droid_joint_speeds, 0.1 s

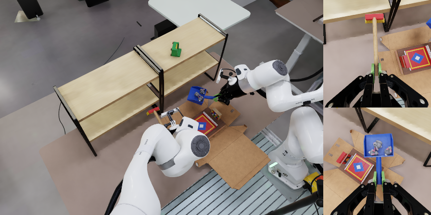R joints 54 -51 -40 -164 -44 150 15, 400 -236 170, 49 35 -80, 58 -81 0, 15. L joints 100 31 -149 -148 57 134 -77, 368 87 179, 56 -9 -83, -16 -99 0, 12. Camera 9 392 1150, 44 -32 -84, -60 -80 0

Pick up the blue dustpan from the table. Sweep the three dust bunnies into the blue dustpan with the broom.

[0.03, -0.60, -0.58, 0.12, 0.14, -0.58, -1.30, 1.00, 0.14, 0.19, 0.05, -0.32, 0.34, -0.06, -0.41, 1.00]
